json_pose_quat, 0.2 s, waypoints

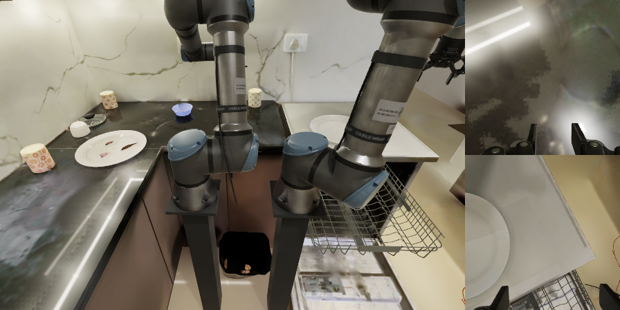R 344 -699 286, 18 -9 -98, -43 -90 0, 88. L 606 50 103, -6 -23 -97, -41 -88 23, 38. Camera -560 -2 581, 82 6 -58, 5 -100 -3
{"right": {"position": [0.344, -0.699, 0.286], "rotation": [0.023, 0.970, -0.220, 0.099], "gripper": 0.088}, "left": {"position": [0.606, 0.050, 0.103], "rotation": [0.119, 0.970, -0.213, -0.002], "gripper": 0.038}}

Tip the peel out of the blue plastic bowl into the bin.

{"left": {"position": [0.624, 0.185, 0.110], "rotation": [-0.023, 0.970, -0.242, 0.019]}}
